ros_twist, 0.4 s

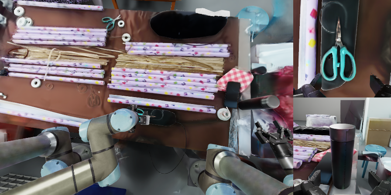R 345 -651 129, 91 19 -37, 21 -98 0, 88. L 289 47 110, 0 1 -100, -100 -4 0, 88. Camera 309 -55 820, 15 7 -99, 11 -99 -5

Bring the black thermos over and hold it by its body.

right_twist: {linear: {x: 0.029, y: 0.008, z: -0.010}, angular: {x: 0.00, y: 0.00, z: 0.00}}
right_gripper: {position: 0.088}
left_twist: {linear: {x: 0.000, y: 0.000, z: 0.000}, angular: {x: 0.00, y: 0.00, z: 0.00}}
left_gripper: {position: 0.088}
